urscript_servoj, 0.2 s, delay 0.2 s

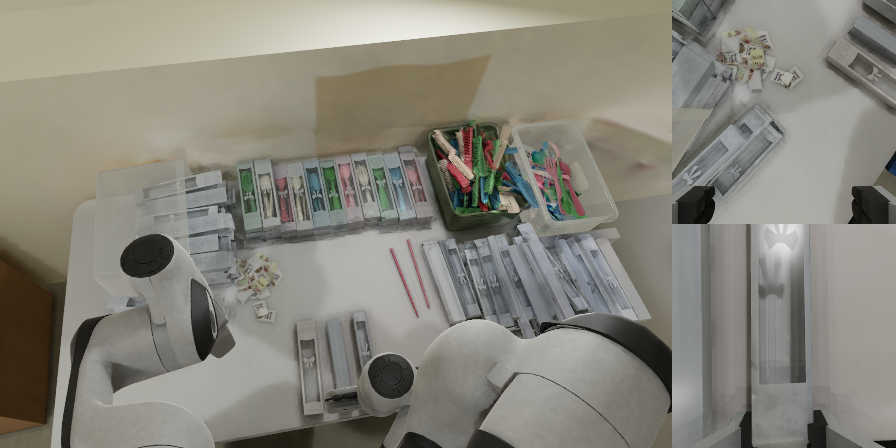R joints 47 16 -3 -167 -16 183 95, 208 -68 25, 0 0 -100, 18 -98 0, 22. L joints 32 -38 -45 -167 -36 132 110, 317 269 213, 1 0 -100, -71 -70 0, 77. Camera 71 30 1062, 47 -1 -88, 3 -100 2
servoj([0.8290, 0.2867, -0.0499, -2.9118, -0.2775, 3.2014, 1.6652]) # right
rq_move(183) # right
servoj([0.5580, -0.6713, -0.7897, -2.9086, -0.6326, 2.2953, 1.9180]) # left
rq_move(2) # left

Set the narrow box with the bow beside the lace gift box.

servoj([0.8444, 0.3311, -0.0578, -2.8817, -0.2795, 3.2170, 1.6834]) # right
rq_move(121) # right
rq_move(0) # left
